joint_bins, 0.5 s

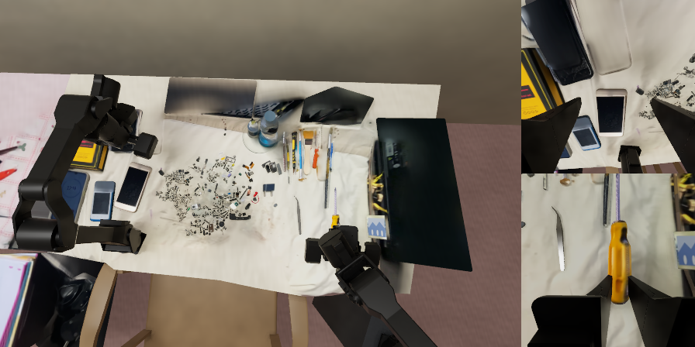R joints 56 89 56 -38 15 36, 220 -151 65, 38 11 -92, 31 -95 1, 14. L joints 18 90 70 -72 0 13, 247 480 111, -3 -1 -100, 9 -100 1, 85. Camera 160 52 912, 19 7 -98, 37 -93 0

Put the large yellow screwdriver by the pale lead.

139 80 63 145 129 132 0 128 128 128 128 128 128 255
